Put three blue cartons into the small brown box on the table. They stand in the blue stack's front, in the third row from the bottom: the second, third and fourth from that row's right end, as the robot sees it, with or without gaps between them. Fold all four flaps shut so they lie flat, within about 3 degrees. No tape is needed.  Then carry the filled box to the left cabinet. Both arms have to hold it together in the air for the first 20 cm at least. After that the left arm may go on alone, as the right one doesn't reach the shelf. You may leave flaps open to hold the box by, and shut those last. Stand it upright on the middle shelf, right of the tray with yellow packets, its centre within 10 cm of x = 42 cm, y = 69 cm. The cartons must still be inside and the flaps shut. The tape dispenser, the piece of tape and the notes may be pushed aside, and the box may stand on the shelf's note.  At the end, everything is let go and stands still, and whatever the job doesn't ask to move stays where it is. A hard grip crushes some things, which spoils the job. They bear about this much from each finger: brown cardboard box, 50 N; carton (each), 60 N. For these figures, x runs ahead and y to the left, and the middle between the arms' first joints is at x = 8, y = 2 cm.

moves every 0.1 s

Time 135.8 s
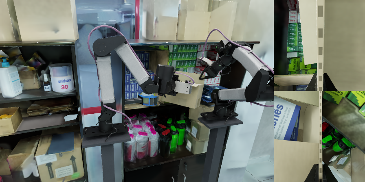C519 R590566483447571546554486583002 L554564465556509583494600493002

R488494484485503510500 L484484486503501498500
R489493487487504510500 L484487489
R489493488488504511500 L484490488
R490492490490503510500 L486490490502501500500
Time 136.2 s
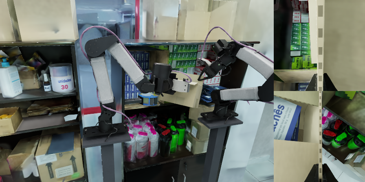C519 R587566479443573538556501583002 L551561462557508582496600494002

R491493493491503509500 L487491492
R491493494492502509500 L487492493
R491494493491502509500 L487491493503501500500
R489494492490501509500 L487490493
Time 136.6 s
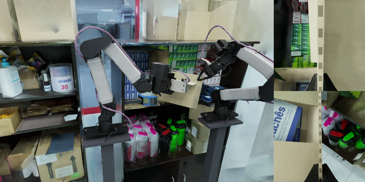C519 R586566478440572535558508581003 L549561461558508581494600494002

R489495492489501510500 L486489493503501499500
R491496494491501508500 L489490495
R492496495493500506500 L491490496
R494497496495500505500 L493492498
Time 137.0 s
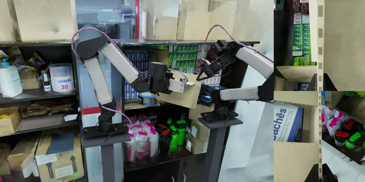C519 R585566477437571532558515580002 L548560460559508580494600495002

R495497497495500504500 L494492498
R495497497496500504500 L494492498
R494496497496500504500 L494492498
R495497497497500504500 L495493498
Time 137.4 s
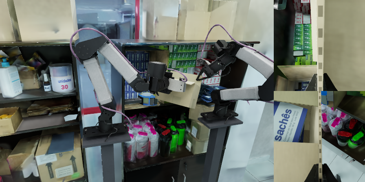C519 R584566476436570531558518579002 L547559459559507580494600496002

R497497499498500502500 L496495499
R498498500 L498496500
R499498500 L499497501
L499497501
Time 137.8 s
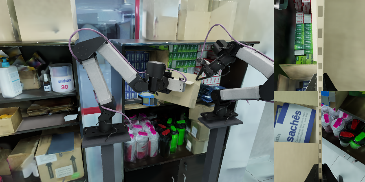C519 R583565476435570530558520579002 L546559459559506580494600496002

L500497501
L500497500
L500498500
L500498500
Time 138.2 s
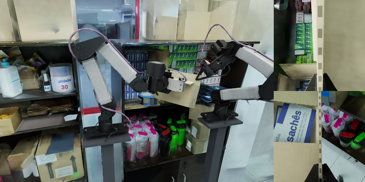C519 R583565476435570530557520579002 L546559459559506581494600496002

L500498500
L500498500
hold
hold
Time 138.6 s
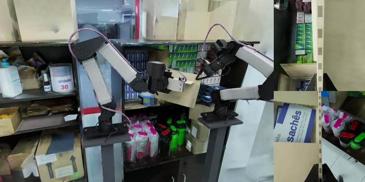C519 R583565476435570530557520579002 L546559459559506581495600497002

hold
R494496496494500505540
R488490494489500511540
R485486492485501514540
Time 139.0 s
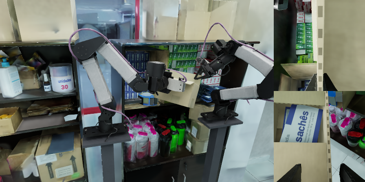C519 R581563474430568524556531577044 L546559459559506581493600498002

R484484491483502514520
R484486484484497513512
R484489479485494513500
R486498477490488512500
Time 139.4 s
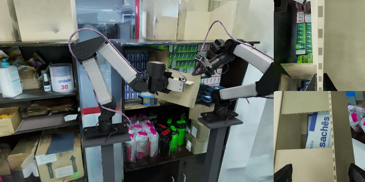C519 R576559470421560511549551571060 L546559459559506581494600497002

R487507475495483511500
R491521479500482509500
R494526482505483507500
R496521489508487505500
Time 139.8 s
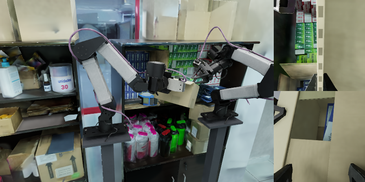C519 R573564463415552495533560573060 L546559459559507581493600497002

R498513494508491503500
R499508498507494502500 L502494500500500497500
R499507500506496501500 L502493500500500496500
R500508501505497500500 L502493500500500496500
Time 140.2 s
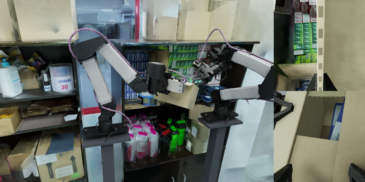C519 R572564462414550492527559576060 L546560459559507581492600496002

R501509502504498499500 L502493501500500497500
R501509502504499499500 L501493501500500497500
R502506506508502498500 L502493500500500497500
R504503511511507498500 L502493499500500497500
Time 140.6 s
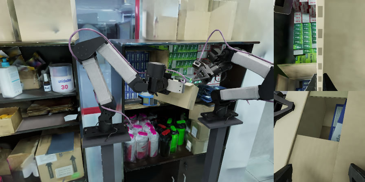C519 R572565462413549493525556579060 L546560459559508581492600496002

R505500516514510497500 L502493500500500496500
R506498518513512497500 L502494501500500497500
R505498519511511497500 L501495500
R506495520512513498500 L502497500
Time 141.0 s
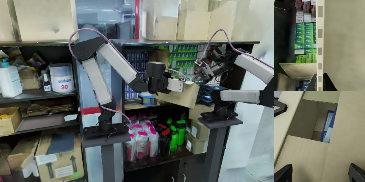C519 R573565464413549504530546584060 L546559459559506581495600496002

R507491521514514498500 L501498500
R507491518512512499500
R505492514508510499500
R503493511505507499500 L500504499
